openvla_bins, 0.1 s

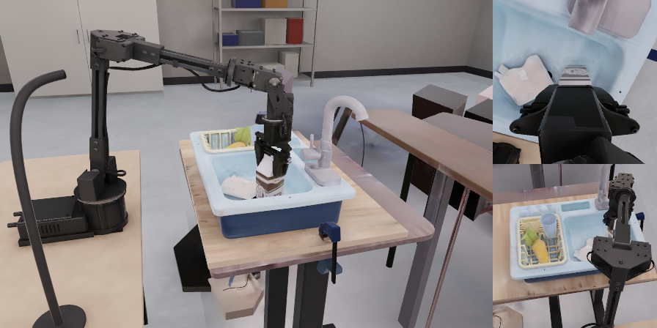R 46 5 704, -1 91 42, 56 35 -75, 38. Camera 384, 1 -91 -42

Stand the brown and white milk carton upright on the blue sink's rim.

128 122 124 128 128 128 162
